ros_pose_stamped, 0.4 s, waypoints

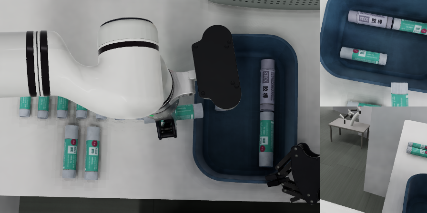R 175 -82 64, -15 81 -57, 95 28 14, 2. L 271 78 112, 2 -1 -100, -99 -13 -2, 22. Camera 140 -2 903, 18 12 -98, 2 -99 -12
right_pose: {position: {x: 0.1747, y: -0.0816, z: 0.0639}, orientation: {x: -0.503, y: -0.729, z: -0.326, w: 0.331}}
right_gripper: {position: 0.0025}
left_pose: {position: {x: 0.2715, y: 0.0785, z: 0.1119}, orientation: {x: -0.751, y: 0.661, z: -0.010, w: 0.003}}
left_gripper: {position: 0.0223}

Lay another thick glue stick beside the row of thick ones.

right_pose: {position: {x: 0.1748, y: -0.0816, z: 0.0638}, orientation: {x: -0.503, y: -0.729, z: -0.326, w: 0.331}}
right_gripper: {position: 0.0000}
left_pose: {position: {x: 0.2574, y: 0.1111, z: 0.0974}, orientation: {x: -0.582, y: 0.813, z: 0.004, w: -0.014}}
left_gripper: {position: 0.0000}
